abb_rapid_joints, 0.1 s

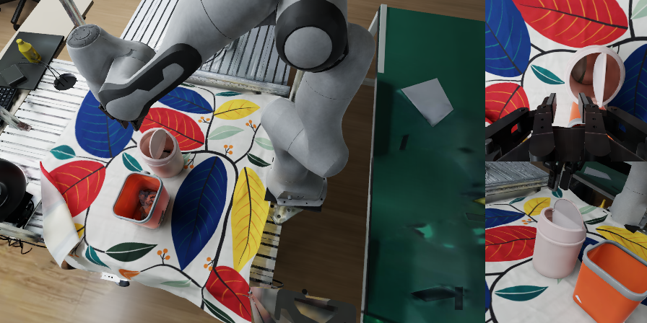R joints 57 -9 -55 -134 -8 132 53, 511 18 273, 7 3 -100, -100 0 -7, 29. Camera 69 386 998, 10 -41 -91, -97 -23 0
MoveAbsJ [57.0,-9.4,-54.7,-133.7,-8.4,132.2,52.7], vmax, fine, tool0;
g_MoveTo 28.6;

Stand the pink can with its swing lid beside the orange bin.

MoveAbsJ [57.2,-8.1,-54.4,-132.5,-9.3,131.6,54.5], vmax, fine, tool0;
g_MoveTo 28.7;
